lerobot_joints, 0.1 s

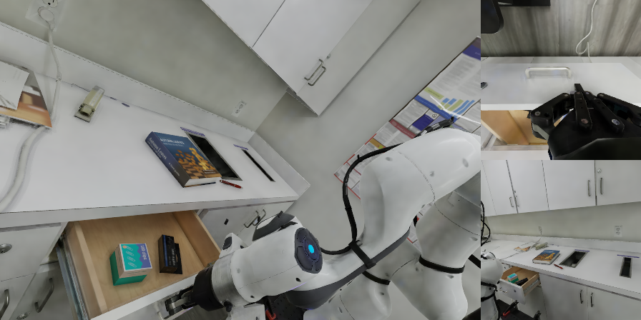R joints 65 24 -10 -138 -50 165 106, 290 417 -70, 30 -1 -95, 4 100 0, 0. Camera 176 791 401, 46 -84 -29, -60 -53 60
{"j1.pos": 65.2, "j2.pos": 23.8, "j3.pos": -9.6, "j4.pos": -137.6, "j5.pos": -49.7, "j6.pos": 165.2, "j7.pos": 105.6, "grip.pos": 0}

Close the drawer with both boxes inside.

{"j1.pos": 65.8, "j2.pos": 29.9, "j3.pos": -15.2, "j4.pos": -130.0, "j5.pos": -55.2, "j6.pos": 166.6, "j7.pos": 106.6, "grip.pos": 0}
